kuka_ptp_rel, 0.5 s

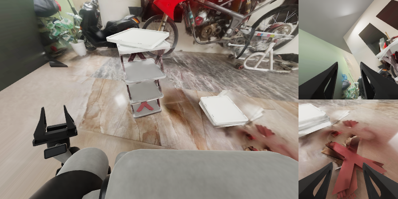R joints 52 15 56 -100 34 0 -22, 168 -597 90, 73 -55 -40, -60 -80 1, 62. L joints 51 5 47 -136 16 -63 -12, 255 361 488, 57 -4 82, 52 -75 -40, 46. Torso joints 11. Base. Camera 64 58 733, 70 2 -71, 2 -100 -1

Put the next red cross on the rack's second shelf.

R: PTP_REL {A1 -0.09, A2 -0.64, A3 0.07, A4 0.03, A5 -0.31, A6 0.27, A7 0.95}
R: GRIP(62.8)
L: GRIP(46.1)
SET_base({forward -1.7, left -2.1, turn_left -0.26})
